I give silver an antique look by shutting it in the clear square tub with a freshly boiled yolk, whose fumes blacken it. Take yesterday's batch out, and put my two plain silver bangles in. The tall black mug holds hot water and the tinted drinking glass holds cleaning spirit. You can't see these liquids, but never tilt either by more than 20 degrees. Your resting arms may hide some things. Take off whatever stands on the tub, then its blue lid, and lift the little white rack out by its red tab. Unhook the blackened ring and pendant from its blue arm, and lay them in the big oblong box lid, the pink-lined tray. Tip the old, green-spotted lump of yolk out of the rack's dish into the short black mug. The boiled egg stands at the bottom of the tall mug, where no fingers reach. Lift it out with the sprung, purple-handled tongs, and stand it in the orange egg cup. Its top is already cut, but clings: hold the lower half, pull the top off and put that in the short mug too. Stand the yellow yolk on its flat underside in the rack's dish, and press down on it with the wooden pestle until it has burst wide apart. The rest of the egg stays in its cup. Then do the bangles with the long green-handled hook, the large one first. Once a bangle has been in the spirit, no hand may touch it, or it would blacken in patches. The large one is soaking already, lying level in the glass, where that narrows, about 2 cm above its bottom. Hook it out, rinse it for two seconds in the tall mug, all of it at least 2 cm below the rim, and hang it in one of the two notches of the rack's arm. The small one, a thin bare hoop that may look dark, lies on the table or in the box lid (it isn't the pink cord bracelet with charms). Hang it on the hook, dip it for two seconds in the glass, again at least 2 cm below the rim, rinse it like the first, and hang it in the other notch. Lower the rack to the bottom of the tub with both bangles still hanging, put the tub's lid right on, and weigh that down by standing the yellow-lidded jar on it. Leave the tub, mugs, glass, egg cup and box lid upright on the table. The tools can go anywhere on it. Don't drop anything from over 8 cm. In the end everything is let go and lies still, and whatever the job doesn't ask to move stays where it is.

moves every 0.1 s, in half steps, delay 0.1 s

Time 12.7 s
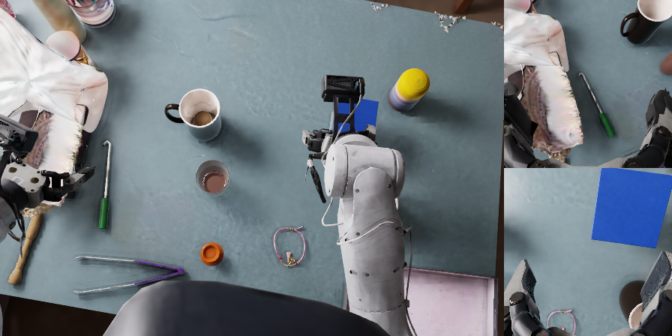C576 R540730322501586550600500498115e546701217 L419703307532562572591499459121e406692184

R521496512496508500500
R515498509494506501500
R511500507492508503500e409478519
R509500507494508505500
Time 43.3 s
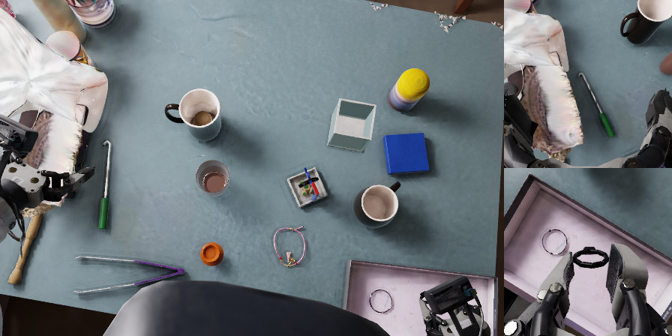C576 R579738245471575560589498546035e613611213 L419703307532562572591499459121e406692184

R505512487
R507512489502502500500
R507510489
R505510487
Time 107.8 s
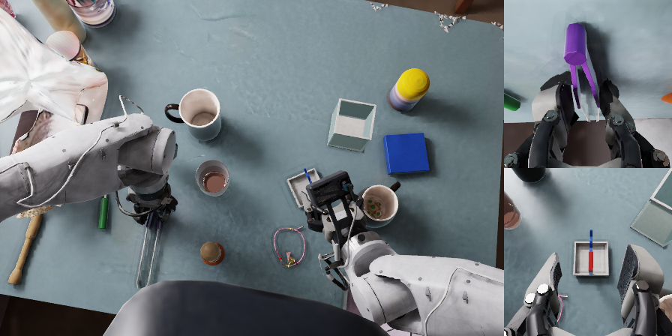C576 R528732297464552577590497544063e605641236 L450760286493593464598500481025e394658268

L500500500500500500540
L500500500500500500530
L500500500500500500510
hold
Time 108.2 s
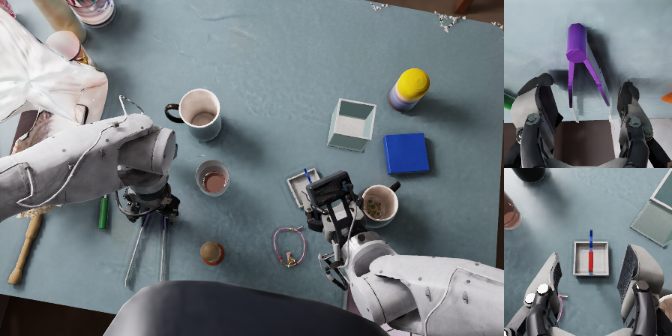C576 R528732297464552577590497544063e605640236 L450760286493593464598500481065e394658268

hold
hold
R482488486500488500491 L502474496502500500500
R465474471500476500491 L501450494506502497500
R450476461500468498494 L505450491517508488500
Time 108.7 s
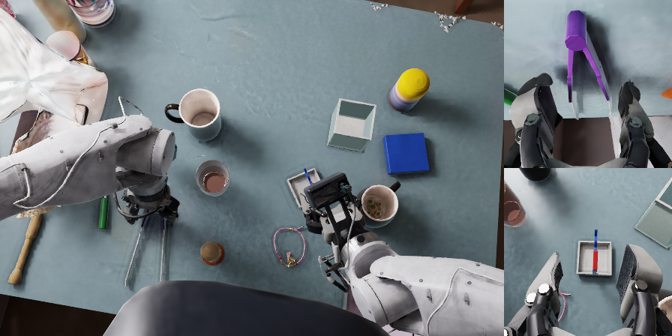C576 R525731295460552575587497549058e605639236 L450757284493593465598500481065e392657267

R443484458500466498500 L505462485526512481500
R461494470498476500500 L502478484519508488500
R461498470500476500500 L504486479519508488500
R450500461500470498500 L508488481524510483500
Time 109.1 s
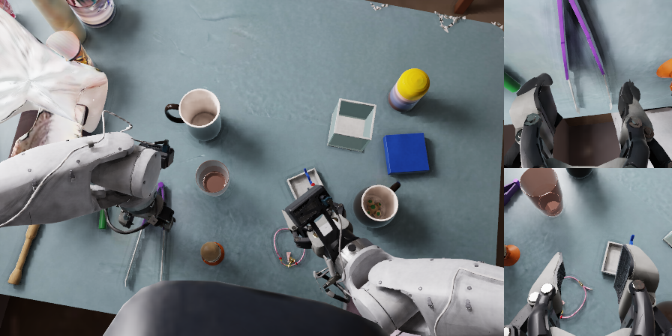C576 R516728288445553565575497566055e603634239 L451750282500598479596494474065e382652261

R461502468500478498500e491498511 L502490478517508488500
R459500468500478498500e491502509 L504492478519510488500
R448500459498470500500 L508492479526512483500
R454498466500476500500 L506494475517508486500
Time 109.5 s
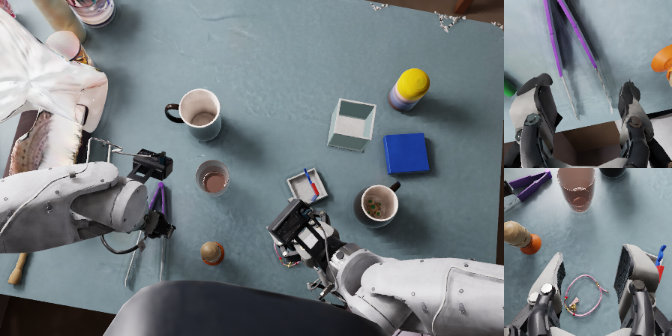C576 R504728279433553552559497580055e600633242 L452747278511599497593489465065e374650253

R459500470500476498500 L506496475517508486500
R450502459500470498500 L508496479524512483500
R461500470500476500500 L503498474515508488500
R461508470500476500500 L505498471517508488500
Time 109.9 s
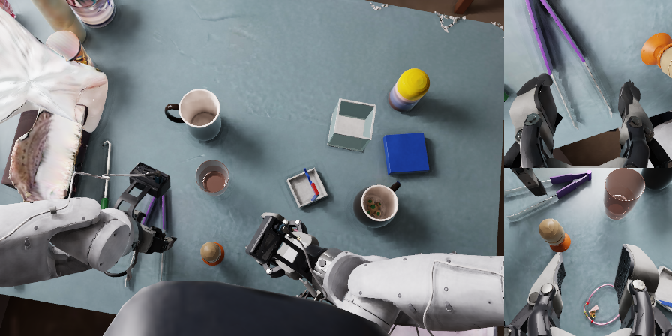C576 R495728272425554539545497589055e595632247 L453746274521598508589485458065e368648246

R452512465502470498500 L512496477526512483500
R463510470500478498500e480510516 L505500471515508488500
R468518477500480500500e481518514 L505502471517508488500
R465530475500476500500 L512500477528512483500
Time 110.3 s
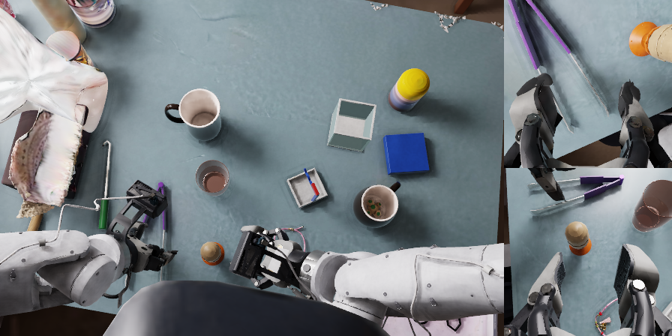C576 R488731266420554526529497596055e590633250 L456744271532592523584484449065e365647240

R476522482500482500500 L512504461526514481500
R491508495500494500500 L512504461526514481500
L514502464528512481500
L512504465526512481500
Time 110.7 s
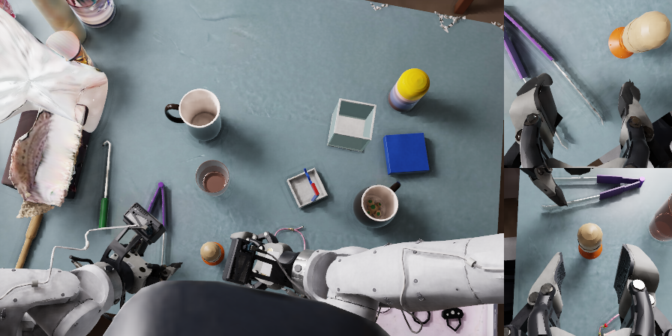C576 R485733264418554520522497598055e587635252 L459743265546581536577484439065e363646236

L515506468526514481500
L519504472528514481500
L524504475528514481500e507536485
L524504479528514481500e509540487
